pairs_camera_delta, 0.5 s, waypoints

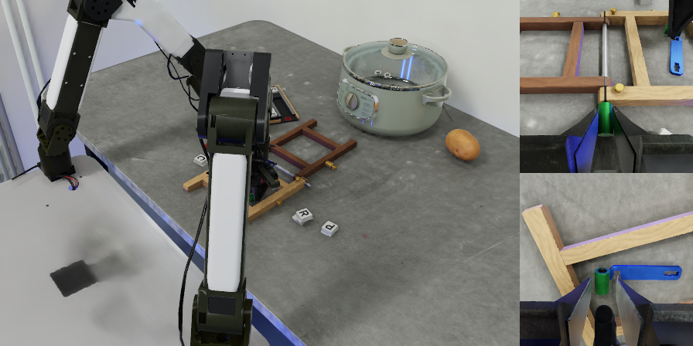R -10 39 1127, 0 79 61, -45 -55 71, 24. L -33 -63 1268, 55 83 -10, -72 42 -55, 14. Camera 736, 0 -79 -61

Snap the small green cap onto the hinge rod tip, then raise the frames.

R: position x=+1 y=+4 z=+1 rotation rx=-0.6 ry=+0.0 rz=+0.1 grip=-22 | L: position x=+0 y=+0 z=+0 rotation rx=-0.1 ry=+0.1 rz=+0.0 grip=-14
